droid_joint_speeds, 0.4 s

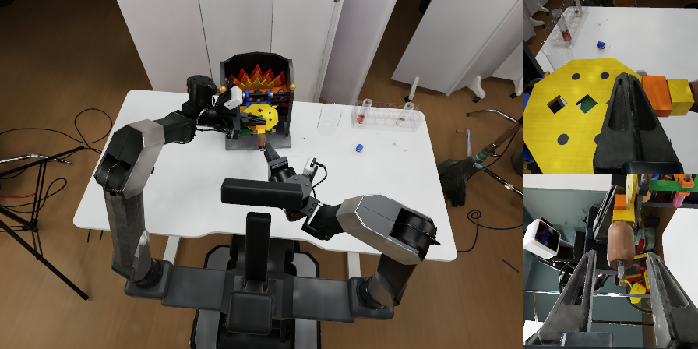R joints 63 105 -38 -66 -36 90, 280 1 258, 89 45 0, 1 -2 -100, 38. L joints -22 114 -75 -15 -56 22, 371 27 265, 15 -96 -23, -99 -14 -5, 0. Camera -163 -15 902, 50 3 -87, 8 -100 1

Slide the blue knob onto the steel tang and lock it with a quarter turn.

[-0.31, -0.08, 0.06, 0.08, 0.13, -0.34, 0.59, 0.00, 0.00, 0.00, 0.00, 0.00, 0.00, 1.00]
